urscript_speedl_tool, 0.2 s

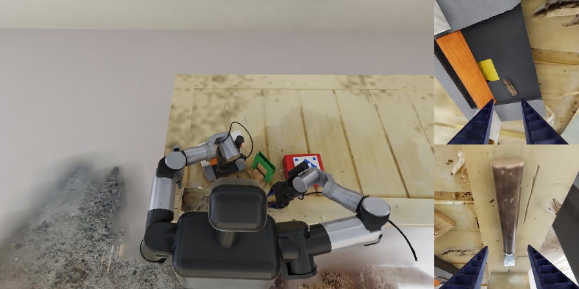R 241 1200 386, -34 94 -1, 5 0 -100, 54. L -8 1202 582, -9 99 12, 7 13 -99, 37. Camera 1269, -1 86 51, 100 2 0

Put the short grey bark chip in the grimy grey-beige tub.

speedl(in_tool([0.000, 0.000, 0.000, 0.00, 0.00, 0.00]), a=5) # right
rq_move(119) # right
speedl(in_tool([0.004, 0.008, 0.091, -0.03, 0.01, 0.01]), a=5) # left
rq_move(159) # left
